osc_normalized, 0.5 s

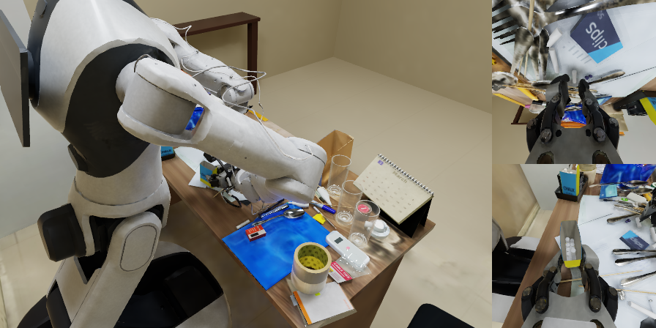R 241 38 57, -16 91 -38, 99 17 0, 28. L 428 179 41, 1 21 -98, -100 2 -1, 16. Camera -190 -734 784, 48 63 -61, 80 -60 0

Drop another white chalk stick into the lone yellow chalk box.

[0.000, 0.000, 0.000, 0.000, 0.000, 0.000, 0.60, 0.000, -0.014, -0.130, 0.006, 0.008, -0.001, 1.00]
